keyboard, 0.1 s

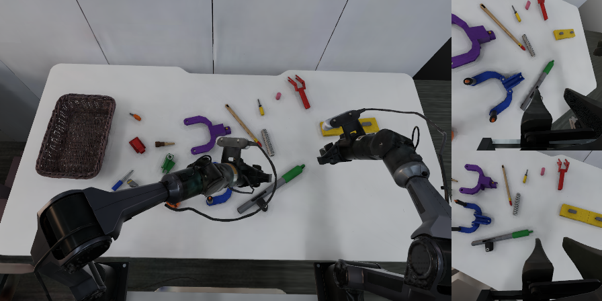R 313 729 337, -18 91 38, 91 1 42, 45. L 87 746 268, 50 80 33, 87 -43 -25, 51. Camera 903, 2 91 41, 100 -3 0

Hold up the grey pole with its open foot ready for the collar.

L> d9 f11 s2 i1 e6 j4 x1
